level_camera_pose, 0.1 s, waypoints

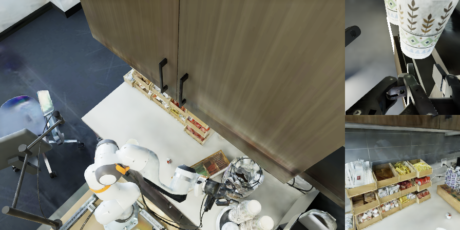R 309 1315 244, 76 -47 -45, 51 0 86, 34. Camera 1722, 0 89 46, 100 0 0
R577829311576453455551500586034

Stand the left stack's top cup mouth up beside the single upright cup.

R580833310579458454550500586034
